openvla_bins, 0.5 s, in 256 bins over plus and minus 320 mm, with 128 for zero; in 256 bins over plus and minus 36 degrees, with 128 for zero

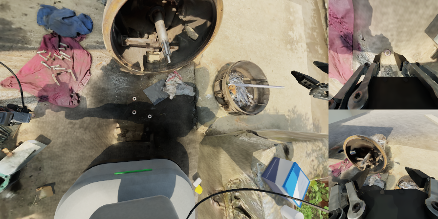R 392 -121 335, -43 -74 52, 90 -35 25, 101. L -675 30 598, -25 7 96, -16 98 -11, 35. Camera 759, 24 -5 -97

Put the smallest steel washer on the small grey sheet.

128 128 128 128 128 128 255 128 128 128 129 129 128 36
